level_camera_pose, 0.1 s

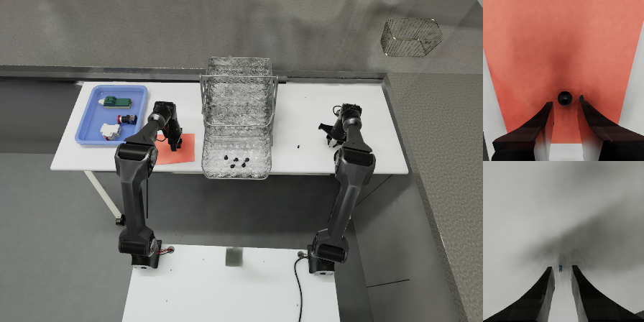R 387 951 606, 2 100 4, 85 1 -52, 17. L -264 950 605, 0 100 0, -9 0 100, 27. Camera 978, 0 88 48, 100 0 0
R597738401502600504585501448017 L434738401500600500491500600027

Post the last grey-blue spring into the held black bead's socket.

R596740402502600504586500449016 L434740401500600500490500600028
